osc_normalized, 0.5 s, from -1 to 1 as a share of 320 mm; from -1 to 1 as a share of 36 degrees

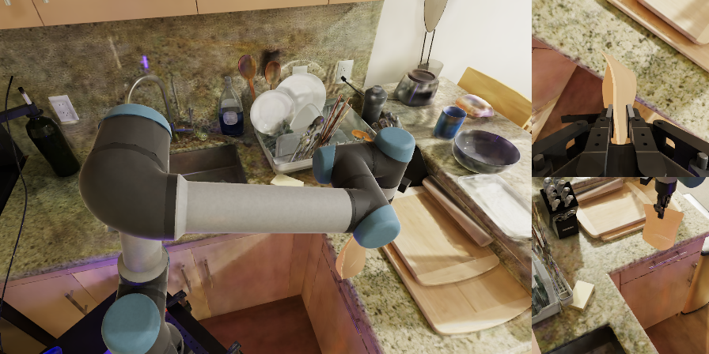R 521 -277 203, 0 0 -100, -4 -100 0, 13. Camera -5 -387 854, 55 46 -69, 64 -77 0

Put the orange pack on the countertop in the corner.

[0.005, 0.002, -0.004, 0.000, 0.000, 0.005, 0.99]
